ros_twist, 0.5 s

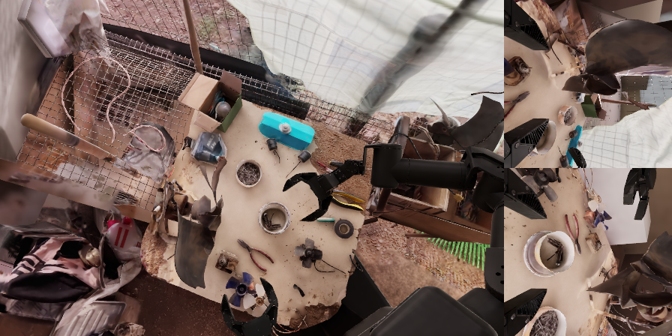R 379 -12 110, -2 86 -52, 100 1 -2, 108. L 264 232 191, 96 -12 -26, -12 -99 0, 108. Camera 344 137 1088, 21 -11 -97, -50 -86 -1

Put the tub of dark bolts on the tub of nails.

right_twist: {linear: {x: -0.014, y: 0.002, z: 0.001}, angular: {x: 0.01, y: -0.01, z: 0.09}}
right_gripper: {position: 0.108}
left_twist: {linear: {x: 0.000, y: 0.000, z: 0.000}, angular: {x: 0.00, y: 0.00, z: 0.00}}
left_gripper: {position: 0.108}
